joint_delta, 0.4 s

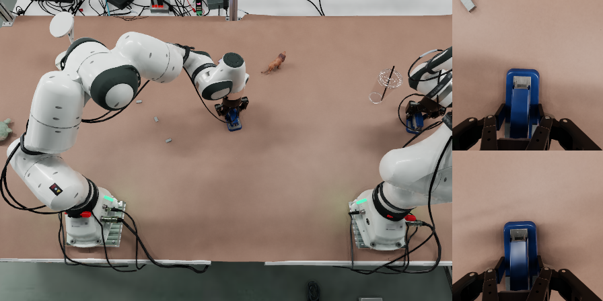R joints -16 18 -14 -143 15 159 -30, 387 -774 14, 0 0 -100, -23 -97 0, 55. L joints -43 40 -11 -102 14 142 -79, 396 13 14, -1 0 -100, 30 -95 0, 54. Camera -286 19 1137, 42 1 -91, 1 -100 -1

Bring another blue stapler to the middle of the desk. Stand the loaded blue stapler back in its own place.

R500500500500498502501460 L531424495445483480464459
